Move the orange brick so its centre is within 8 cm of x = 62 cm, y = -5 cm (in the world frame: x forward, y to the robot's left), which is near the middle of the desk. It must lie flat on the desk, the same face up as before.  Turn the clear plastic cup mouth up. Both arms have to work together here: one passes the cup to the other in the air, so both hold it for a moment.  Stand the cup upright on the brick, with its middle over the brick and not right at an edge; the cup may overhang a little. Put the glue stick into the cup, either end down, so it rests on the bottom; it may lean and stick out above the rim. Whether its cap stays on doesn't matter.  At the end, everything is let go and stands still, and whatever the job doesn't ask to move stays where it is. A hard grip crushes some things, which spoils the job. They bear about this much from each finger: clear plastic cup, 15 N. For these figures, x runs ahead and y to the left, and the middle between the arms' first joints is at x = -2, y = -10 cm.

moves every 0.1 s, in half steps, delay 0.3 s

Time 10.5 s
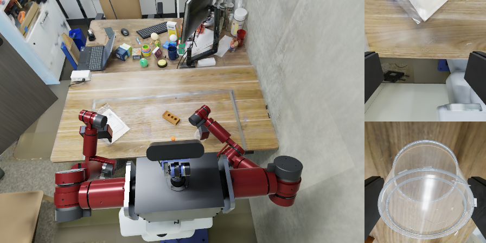C560 R522815410497600499519499402070e560754354 L375787385499600500600501509078e376764339

R487430519525484494500 L563478532510504472500
R480434523542472487500 L576474537511506468500
R474438527558462484500 L586472540514508467500
R471450522561460483500 L589472541514508467500
R473456523561460483500 L589474541512506466500
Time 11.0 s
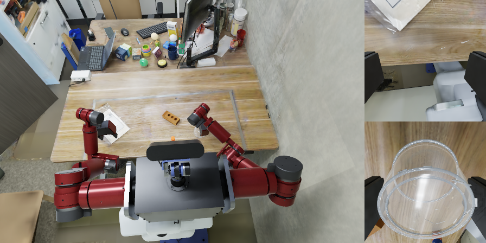C560 R520802413501599513527512405070e560755353 L387783391518598505598482505078e382762342

R471460522561460483500e548540472 L589474541511506468500
R472464520562460481500 L590472539511508468500
R474464521562460479500 L592472540511508468500
R472466520562460481500 L590474539511506468500
R472468520562462481500 L591476537511506468500
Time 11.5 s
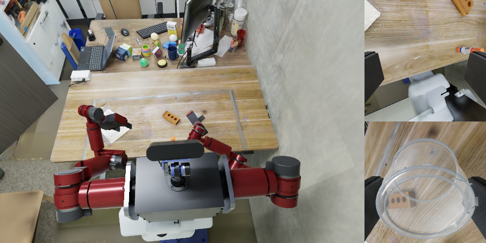C560 R512787421499574567562553442070e567764345 L411776402547587514588453495078e392760345

R472470520562462479500 L591476537508508469500
R469470521562462479500 L591476537508508469500
R471470522562462479500e559494518 L591474537511506468500
R469470521562462479500e550484528 L591476536511506468500
R469472521562464481500 L590478535511508468500
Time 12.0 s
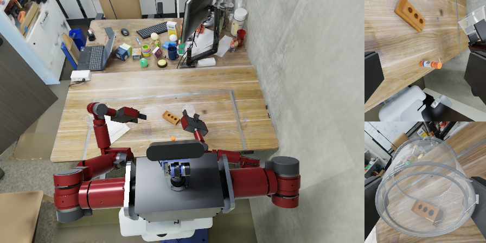C560 R502776427476525594582557506070e584768345 L435769413572567518569430484078e401757346

R469470521564462480500 L588480532511508468500
R468468521565462478500 L586480532508506469500
R473472518557466481500 L576486526507506473500
R474476514550470483500 L565490520508506475500
R480484508538478488500 L550496513506504483500
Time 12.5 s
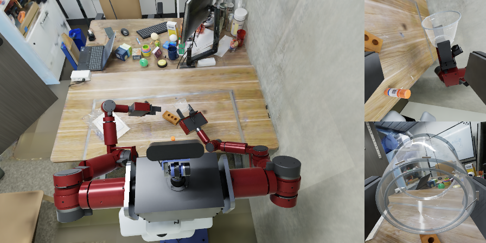C560 R492767431443479579576523561070e593760356 L459762423590540520544415472078e408755347

R485490506528484493500 L537500509504502489500
R493496502514492496500 L520500505502502494500e489502502
R496498499 L504500499e487504502
L498502499
hold
